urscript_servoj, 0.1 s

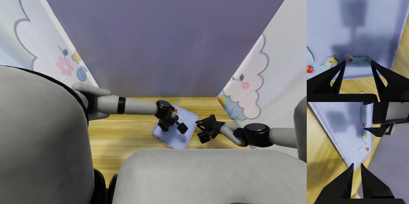R joints -37 92 -82 -131 -43 7 3, 356 -189 76, 58 45 -68, 54 41 74, 19. L joints -54 28 -87 -111 -30 37 -69, 370 -21 20, 0 0 -100, -72 69 0, 68. Torso joints 579. Base. Camera 64 61 560, 69 1 -72, 0 -100 -1
servoj([-0.6423, 1.6074, -1.4334, -2.2880, -0.7455, 0.1158, 0.0476]) # right
rq_move(202) # right
servoj([-0.9392, 0.4888, -1.5145, -1.9456, -0.5233, 0.6451, -1.1987]) # left
rq_move(63) # left
set_torso([0.579])
set_base([0.000, 0.000, 0.0000])

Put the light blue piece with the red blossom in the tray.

rq_move(201) # right
servoj([-0.9493, 0.4907, -1.5145, -1.9548, -0.5178, 0.6445, -1.2025]) # left
rq_move(60) # left
set_base([0.000, 0.000, 0.0004])
